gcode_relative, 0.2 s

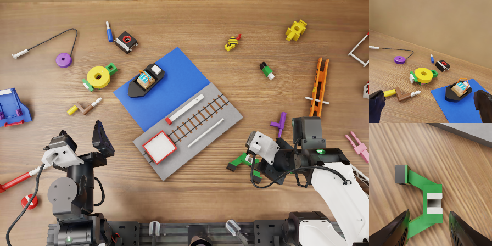R 189 -169 55, 19 46 -87, 88 -47 -6, 41. L 243 277 183, 99 12 -11, 15 -95 28, 90. Camera 29 21 890, 31 1 -95, -1 -100 -1

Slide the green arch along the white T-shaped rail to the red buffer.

T1 G91 G1 X6.3 Y4.4 Z-10.1 A0.1 B-0.7 C0.5 S40.5
